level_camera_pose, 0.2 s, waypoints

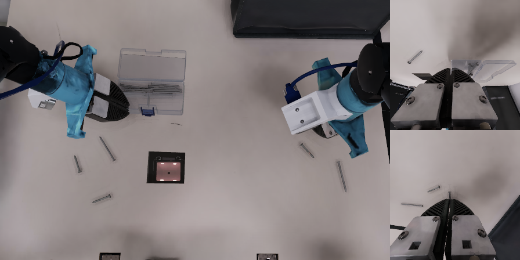R 217 655 200, -6 100 2, -31 -4 95, 2. L -150 664 230, 52 85 -4, 5 1 100, 2. Camera 692, -1 96 27, 100 1 0
R554664300494600502469496595002 L463666308552585496505501600002

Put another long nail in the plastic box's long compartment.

R543660303487599503475494597000 L463666308552585496505502600000
